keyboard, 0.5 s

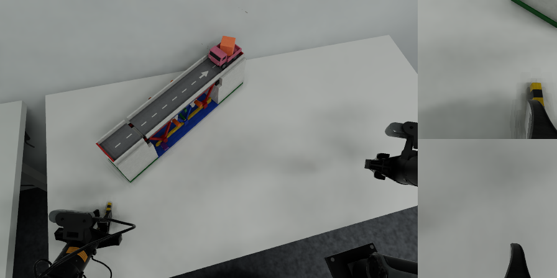R 405 615 220, 7 91 40, 99 0 -17, 44. L -260 702 124, 9 66 74, 100 -4 -8, 25. Camera 740, 0 90 43, 100 0 0

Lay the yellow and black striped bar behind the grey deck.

L> a1 f13 x1
